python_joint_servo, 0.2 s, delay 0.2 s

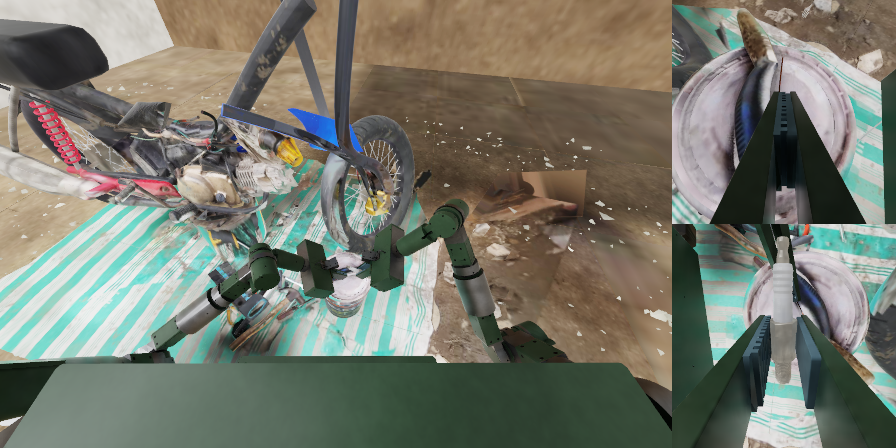R joints 125 -86 -112 -103 44 111 -35, 452 -72 318, 10 48 -87, 98 -19 0, 17. L joints -102 -86 146 -113 -24 73 13, 469 -15 263, 17 -68 -72, -97 -24 1, 1. Torso joints 196. Base. Camera 141 2 911, 64 0 -77, 0 -100 0
right.servo_j([2.188, -1.506, -1.961, -1.803, 0.771, 1.936, -0.604])
right.gripper.move(0.017)
left.servo_j([-1.773, -1.501, 2.555, -1.972, -0.416, 1.268, 0.235])
left.gripper.move(0.001)
torso.move(0.196)
base.move(0.000, 0.000, 0.000)

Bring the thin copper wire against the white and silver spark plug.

right.servo_j([2.202, -1.502, -1.959, -1.813, 0.792, 1.950, -0.581])
right.gripper.move(0.000)
left.servo_j([-1.737, -1.541, 2.554, -1.976, -0.325, 1.297, 0.201])
left.gripper.move(0.000)
